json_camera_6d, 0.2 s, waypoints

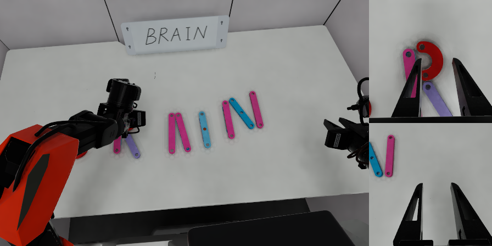R 373 1 604, -7 -47 88, 99 -10 3, 33. L -165 -25 722, 0 -22 98, 100 2 1, 37. Camera 712, 0 -40 -91
{"right": {"position": [0.373, 0.001, 0.604], "rotation": [-0.069, -0.879, -0.472, 0.995, -0.096, 0.032], "gripper": 0.033}, "left": {"position": [-0.165, -0.025, 0.722], "rotation": [0.025, -0.975, -0.219, 1.000, 0.025, 0.006], "gripper": 0.037}}

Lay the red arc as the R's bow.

{"right": {"position": [0.373, 0.001, 0.604], "rotation": [-0.069, -0.879, -0.472, 0.995, -0.095, 0.032], "gripper": 0.032}, "left": {"position": [-0.196, -0.021, 0.654], "rotation": [0.000, -0.951, -0.309, 1.000, -0.003, 0.007], "gripper": 0.032}}
